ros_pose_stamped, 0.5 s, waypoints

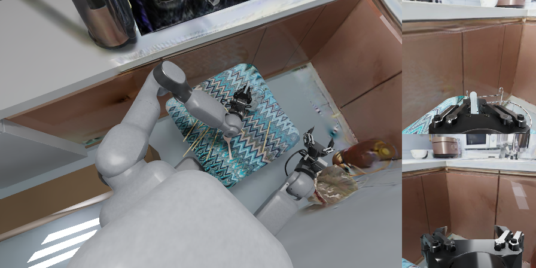R 657 -198 274, 95 14 -27, 15 -99 0, 88. L 647 209 179, 88 33 -34, 35 -93 0, 11. Camera 100 9 1148, 19 19 -96, 71 -71 0
right_pose: {position: {x: 0.6569, y: -0.1983, z: 0.2743}, orientation: {x: -0.794, y: -0.060, z: -0.603, w: 0.045}}
right_gripper: {position: 0.0878}
left_pose: {position: {x: 0.6473, y: 0.2094, z: 0.1793}, orientation: {x: -0.806, y: -0.148, z: -0.564, w: 0.104}}
left_gripper: {position: 0.0110}

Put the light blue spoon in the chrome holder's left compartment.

left_pose: {position: {x: 0.6459, y: 0.2108, z: 0.1613}, orientation: {x: -0.807, y: -0.150, z: -0.562, w: 0.104}}
left_gripper: {position: 0.0000}
